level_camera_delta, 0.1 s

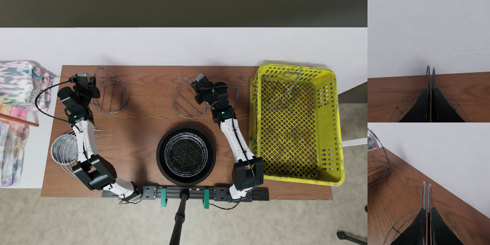R 37 842 373, -65 35 67, 72 -1 70, 7. L -441 833 400, 7 34 94, 100 2 -8, 7. Camera 1102, -1 98 22, 100 1 0

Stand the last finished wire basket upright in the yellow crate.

R499502499500500500493 L498511502497499499493
